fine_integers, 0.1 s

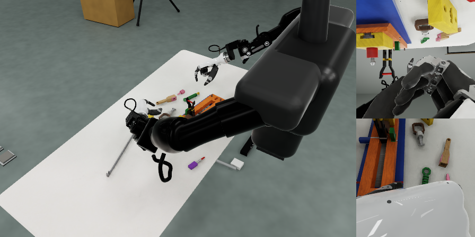R 447 -208 91, 12 69 -72, 99 -14 3, 41, tips -36 112 224, -30 171 204, -40 120 158, -60 125 150, -80 130 142. L 476 92 118, -12 -95 -29, 99 -14 5, 34, tips 36 120 223, 31 170 207, 41 123 159, 61 128 151, 82 134 144. Camera -118 796 841, 43 -62 -65, -82 -57 0
44675,-20785,9073,-19058,-16787,-8037,4144,-3602,11225,22365,-2952,17085,20429,-3950,11993,15850,-6009,12493,15005,-8016,13001,14215,47570,9249,11831,15544,13009,-11061,3355,3618,12042,22331,3110,17004,20730,4091,12261,15903,6131,12766,15090,8175,13440,14439

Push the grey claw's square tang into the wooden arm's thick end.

48909,-18311,7374,-19514,-16948,-7781,4000,-3602,11221,22366,-2952,17086,20429,-3950,11993,15850,-6009,12493,15005,-8014,12999,14211,47573,9268,11840,15543,13010,-11058,4005,3620,12130,22306,3125,16918,20731,4091,12261,15903,6131,12766,15090,8175,13440,14439
